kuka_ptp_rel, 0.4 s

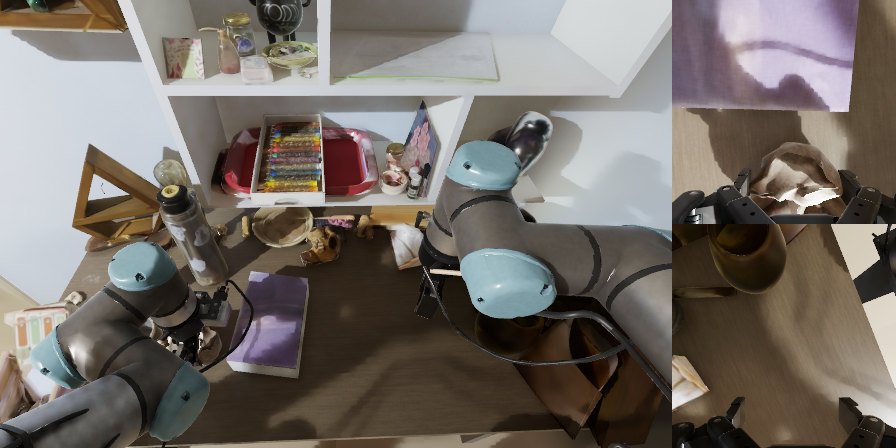R joints 85 -107 123 -106 -90 -72, 363 -201 201, 0 0 -100, -92 38 0, 87. L joints 58 -98 143 -134 -90 -116, 342 250 46, 0 0 -100, -100 9 0, 83. Camera 77 -8 742, 65 -5 -76, -5 -100 2

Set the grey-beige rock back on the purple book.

R: GRIP(87.6)
L: PTP_REL {A1 -0.98, A2 -6.51, A3 -6.97, A4 13.49, A5 0.00, A6 -0.98}
L: GRIP(43.0)
